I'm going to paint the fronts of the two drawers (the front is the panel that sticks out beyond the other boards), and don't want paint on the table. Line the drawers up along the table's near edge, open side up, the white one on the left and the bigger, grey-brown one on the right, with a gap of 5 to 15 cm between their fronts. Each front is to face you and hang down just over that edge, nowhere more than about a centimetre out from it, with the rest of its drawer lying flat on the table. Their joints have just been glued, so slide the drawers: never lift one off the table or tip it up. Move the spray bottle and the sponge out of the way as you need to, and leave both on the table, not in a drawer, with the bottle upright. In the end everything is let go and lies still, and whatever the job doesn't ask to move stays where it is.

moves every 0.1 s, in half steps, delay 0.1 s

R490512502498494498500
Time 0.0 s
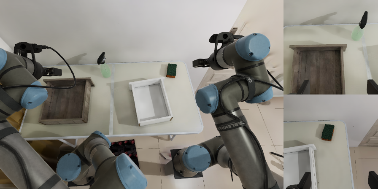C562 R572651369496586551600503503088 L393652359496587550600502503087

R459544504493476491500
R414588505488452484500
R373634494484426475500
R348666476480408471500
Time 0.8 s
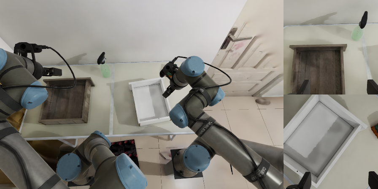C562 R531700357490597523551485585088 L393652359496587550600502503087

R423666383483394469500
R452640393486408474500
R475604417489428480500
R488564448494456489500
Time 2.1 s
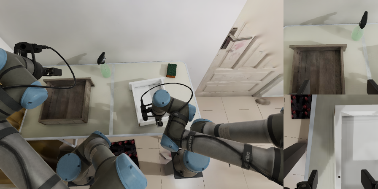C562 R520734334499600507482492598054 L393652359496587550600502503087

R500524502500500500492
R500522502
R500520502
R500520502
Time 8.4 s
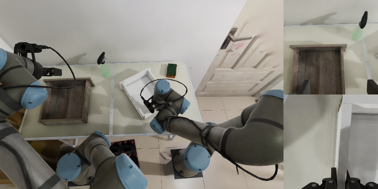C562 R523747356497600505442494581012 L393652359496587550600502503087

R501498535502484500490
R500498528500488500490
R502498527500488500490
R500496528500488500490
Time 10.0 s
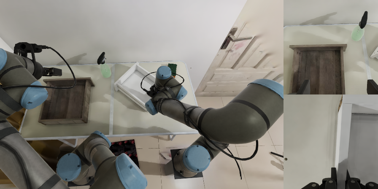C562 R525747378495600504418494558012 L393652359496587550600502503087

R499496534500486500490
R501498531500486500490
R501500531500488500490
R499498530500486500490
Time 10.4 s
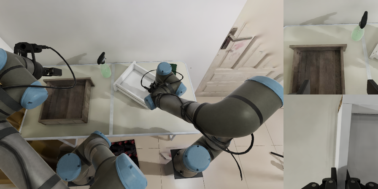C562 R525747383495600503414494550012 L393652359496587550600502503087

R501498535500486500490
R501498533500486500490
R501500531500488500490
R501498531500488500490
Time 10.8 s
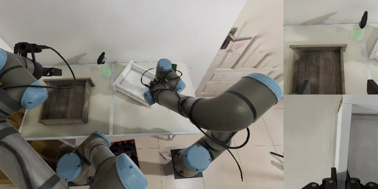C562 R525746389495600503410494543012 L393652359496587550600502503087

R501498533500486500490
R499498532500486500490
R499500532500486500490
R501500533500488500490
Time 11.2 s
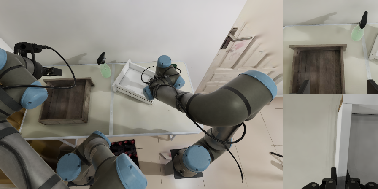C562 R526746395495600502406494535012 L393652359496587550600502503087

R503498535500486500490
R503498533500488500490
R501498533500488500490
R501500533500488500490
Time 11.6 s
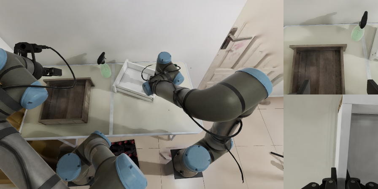C562 R526746400495600502404494527012 L393652359496587550600502503087

R501498535502486500490
R503498533502488500490
R503498533500488500490
R503498535500488500490
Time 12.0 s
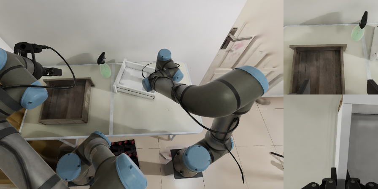C562 R527746406494600502402494520012 L393652359496587550600502503087

R501498535500488500490
R501498533500490500490
R501498533500490500490
R503498533500490500490
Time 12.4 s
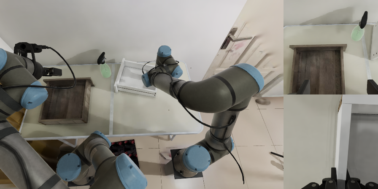C562 R527746412494600501401494513012 L393652359496587550600502503087

R503498533500490500490
R503498533500490500490
R501498522500494500490
R501498520502494500490
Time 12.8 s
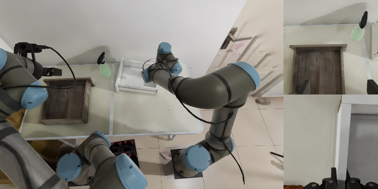C562 R528746417494600500400494506012 L393652359496587550600502503087

R501498520
R500498524502494500490
R501498522500494500490
R501498520500494500490
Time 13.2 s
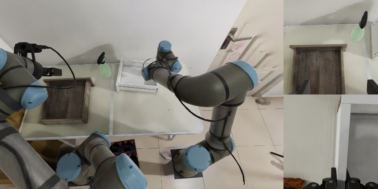C562 R528746421494600501400494503012 L393652359496587550600502503087

R501498518
R499498516500496500490
R500498514
R500498514
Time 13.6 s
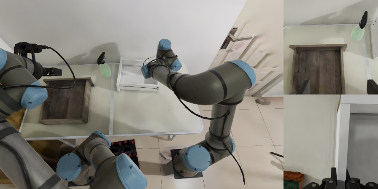C562 R528746424494600500400494501012 L393652359496587550600502503087

R500498512500498500490
R500498512
R500498510500496500490
R498498510
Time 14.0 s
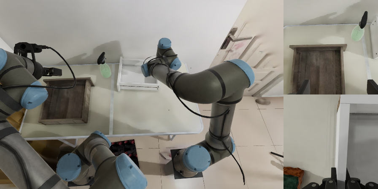C562 R528746425495600500400495499012 L393652359496587550600502503087

R498498510
R498498510
R501498508502498500490
R501498508
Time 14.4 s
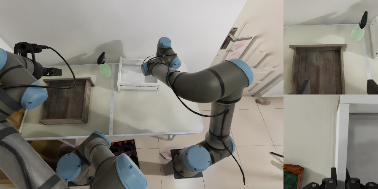C562 R528746427495600500400495498012 L393652359496587550600502503087

R501498508
R501498508
R499498508500498500490
R499498508
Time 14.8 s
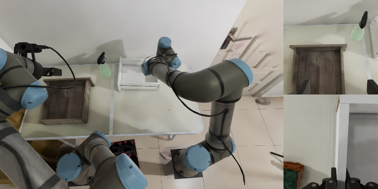C562 R528746428494600500400494497012 L393652359496587550600502503087

R499498508
R501498506
R501498508500498500490
R501498508
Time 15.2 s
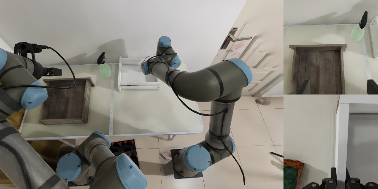C562 R529746429495600500400495497012 L393652359496587550600502503087

R499498506
hold
hold
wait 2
R500498502500500500527
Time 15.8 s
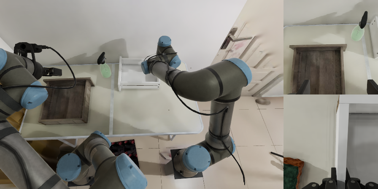C562 R529746429495600500400495496012 L393652359496587550600502503087

R500498502500500500527
R500500500500500500527
R500502498500500500516
hold
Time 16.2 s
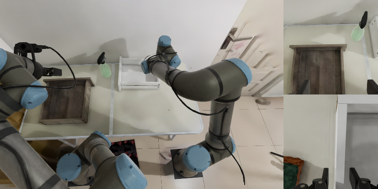C562 R528746430494600500400495496039 L393652359496587550600502503087

hold
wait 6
R500484500
R500470500
R500438502
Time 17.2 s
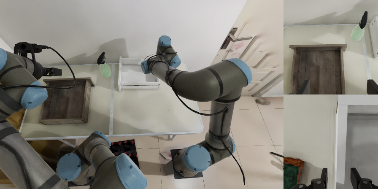C562 R529744429495600500400495496039 L393652359496587550600502503087

R498420502
R498406502
R500408502
R500440502
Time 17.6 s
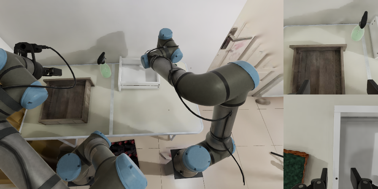C562 R528729429495600500400495496039 L393652359496587550600502503087

R500474502
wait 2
R500498500
R502494498500504500500
R505488497502508500500
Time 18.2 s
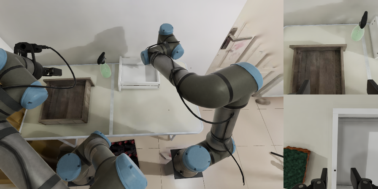C562 R528726429495600500400495496039 L393652359496587550600502503087

R507482495502514500500
R507476493502518500500
R509470491502524502500
R512464490504528503500
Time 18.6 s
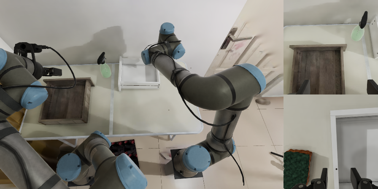C562 R529722428494600502400494507039 L393652359496587550600502503087

R514460488504532503500
R514456486504534503500
R517452482504538503500
R519450481503542505500
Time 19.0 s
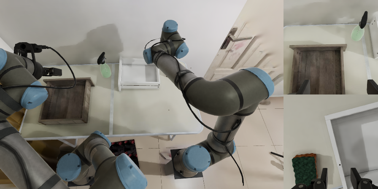C562 R532714426493600506404492528039 L393652359496587550600502503087

R520446479505544505500
R522444477505548505500
R522442473505550505500
R525440471505552507500
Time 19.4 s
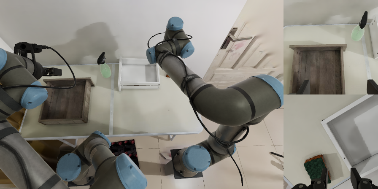C562 R536704422493599511417487555039 L393652359496587550600502503087

R525440470505554509500
R527438468506556511500
R530440466506558511500
R530438462506560511500
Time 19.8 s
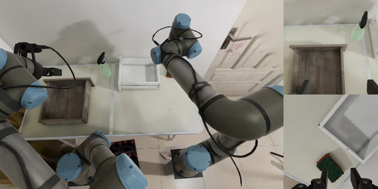C562 R540693416491598518442480579039 L393652359496587550600502503087

R532440463504560513500
R531440458506562515500
R533442459506562515500
R533444455506562515500
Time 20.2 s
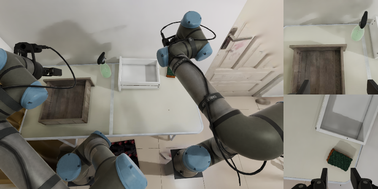C562 R546681409491596525479473594039 L393652359496587550600502503087

R533446455505560517500
R534448453505560517500
R534450453505562519500
R534454453505560519500
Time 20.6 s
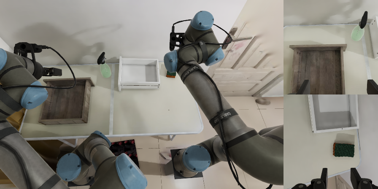C562 R552672401492594532519470593039 L393652359496587550600502503087

R534456453505560521500
R534458453505558519500
R534460453505558521500
R532464452505554521500
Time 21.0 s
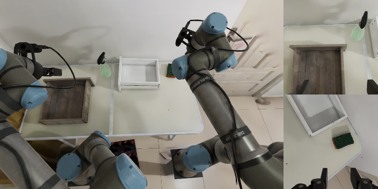C562 R558664392493592538556472578039 L393652359496587550600502503087

R530468452505552521500
R529470454505550521500
R529474456505550521500
R527476458505548521500
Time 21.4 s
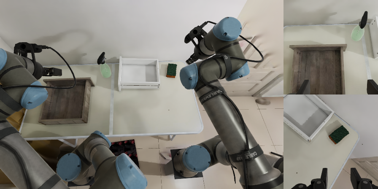C562 R563658384494590543582480554039 L393652359496587550600502503087

R525478459505544519500
R524480461505540519500
R522484463503536519500
R521486467503534517500
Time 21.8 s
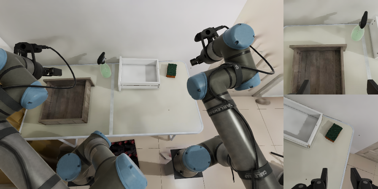C562 R568654376495588548595490530039 L393652359496587550600502503087

R519488471502532514500
R516490474502528514500
R514492476502524512500
R511494480502520510500
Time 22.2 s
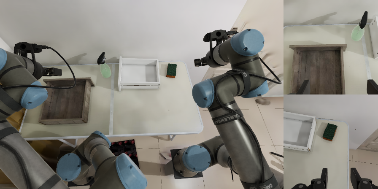C562 R571652372495587550599499512039 L393652359496587550600502503087

R511496483501516508500
R506498489501510506500
R503500492499506504500
hold
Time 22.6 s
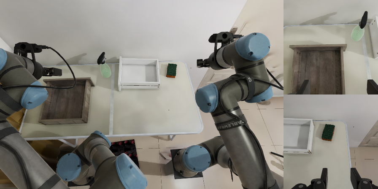C562 R572651369496586551600503504039 L393652359496587550600502503087

hold
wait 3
L498504500500498498500
L490516500499492496500
L480536501495482491500
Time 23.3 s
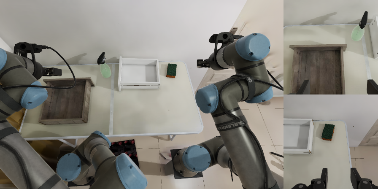C562 R572651369496586551600503504039 L392653359496587550600501505087

L468556499492472487500
L460574496491462482500
L453586493489456480500
L449600490487448478500
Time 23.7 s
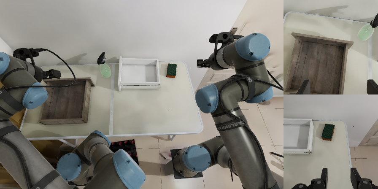C562 R572651369496586551600503504039 L386665359495590544596492526087

L448610484486444475500
L451618478484438475500
L454622471484436475500
L459626465483434477500
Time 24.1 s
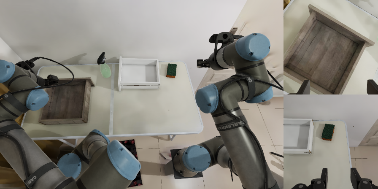C562 R572651369496586551600503504039 L376686355495594533577483561087

L464626458483434477500
L471622455483434479500
L477616452483436481500
L485608451484438485500
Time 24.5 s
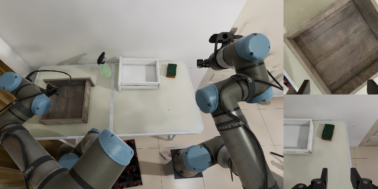C562 R572651369496586551600503504039 L371708347497598521543483589087

L491598452484444487500
L497588455485448490500
L500574460487456490500
L502560464489464492500
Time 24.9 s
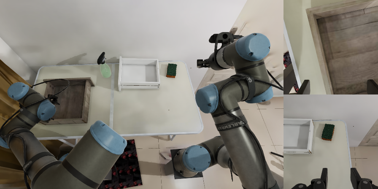C562 R572651369496586551600503504039 L370725339499599510509490599087

L502544472493474495500
L503528482494484497500
L501512492498492500500
hold
